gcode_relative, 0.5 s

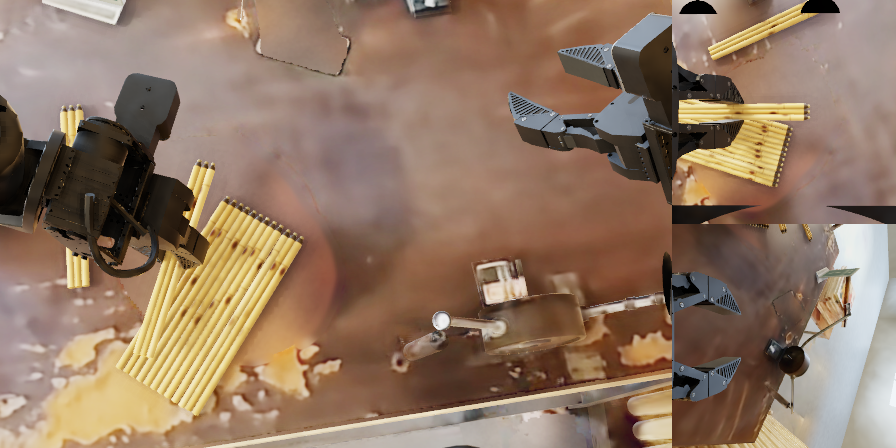R 479 -296 156, 69 32 -65, 50 -86 11, 62. L 401 109 44, 0 0 -100, -41 -91 0, 23. Camera 146 -34 857, 30 -4 -95, -17 -99 -1

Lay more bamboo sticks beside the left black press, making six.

T1 G91 G1 X-0.3 Y33.3 Z-8.5 A-6.3 B2.3 C11.8 S62.2
T2 G91 G1 X55.5 Y42.4 Z-1.6 A-0.1 B0.1 C12.1 S17.3
